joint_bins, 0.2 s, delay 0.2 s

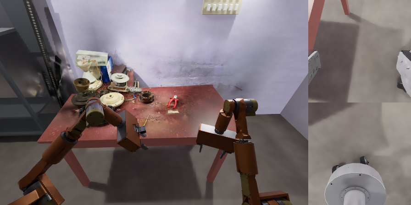R joints 151 -97 -74 -91 -11 131 22, 606 -260 139, 0 0 -100, -35 -94 0, 84. L joints 24 92 -62 -94 -44 96 14, 615 48 213, 11 -54 -83, -98 -18 -1, 59. Base. Head 0 38. Camera 205 2 747, 79 0 -61, 0 -100 0

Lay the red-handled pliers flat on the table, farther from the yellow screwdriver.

128 128 128 128 128 128 128 255 128 128 128 128 128 128 128 179 135 129 128 128 128
